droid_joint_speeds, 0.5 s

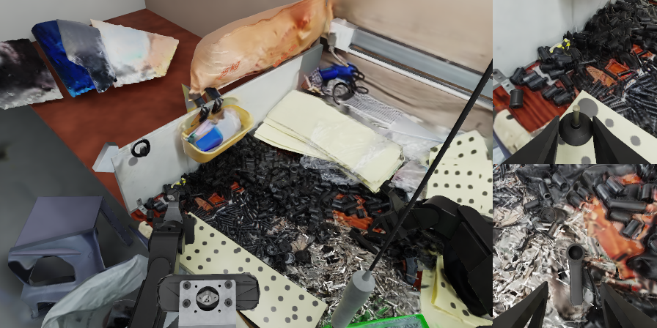R joints -39 58 47 -60 -74 44 51, 467 -416 90, 30 46 -83, 59 -78 -22, 51. L joints 11 3 -13 94 -4 11 -50, 507 118 82, 82 -3 -57, -4 -100 -1, 32. Camera -43 -21 855, 70 -5 -71, -3 -100 3

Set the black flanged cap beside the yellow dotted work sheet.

[0.01, -0.03, 0.00, 0.01, 0.04, -0.01, -0.05, 0.48, 0.09, -0.11, 0.10, -0.33, 0.14, 0.16, 0.19, 1.00]
